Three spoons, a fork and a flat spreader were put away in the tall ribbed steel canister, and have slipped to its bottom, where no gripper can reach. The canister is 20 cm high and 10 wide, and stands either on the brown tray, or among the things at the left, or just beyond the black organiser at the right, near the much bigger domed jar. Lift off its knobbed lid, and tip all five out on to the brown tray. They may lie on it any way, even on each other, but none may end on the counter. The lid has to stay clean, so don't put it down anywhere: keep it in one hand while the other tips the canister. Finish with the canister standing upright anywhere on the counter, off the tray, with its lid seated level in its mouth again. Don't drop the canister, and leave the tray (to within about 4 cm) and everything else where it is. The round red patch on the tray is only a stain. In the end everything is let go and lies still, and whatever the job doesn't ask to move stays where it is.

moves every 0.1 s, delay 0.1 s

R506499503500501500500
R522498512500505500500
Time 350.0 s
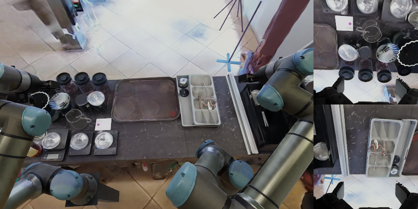C560 R608664375497589546400499496087 L384663364497589546400500493087

R547496526500511499500
R572496539499517498500
R593499548500521498500
R610505553500525498500
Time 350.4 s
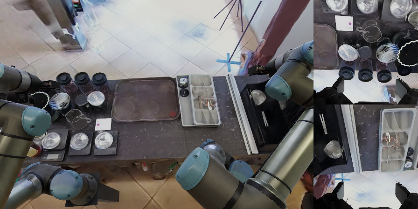C560 R627663385505589546401500511087 L384663364497589546400500493087

R623514555502528498500
R632523555502530497500
R634533551504530497500
R631541545504529497500
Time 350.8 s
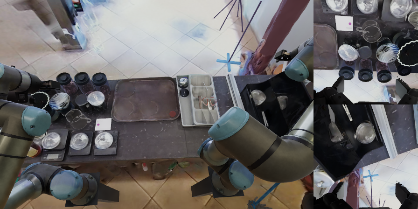C560 R671668406524587543410503545087 L384663364497589546400500493087

R621547536505527497500
R607549527505525497500
R589546519505521498500
R567538512504516498500
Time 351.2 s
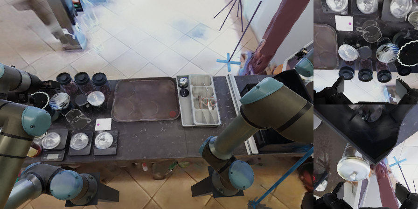C560 R713685419540584537430502572087 L384663364497589546400500493087

R541525507503510499500
R518511502502504499500
R505502500
hold
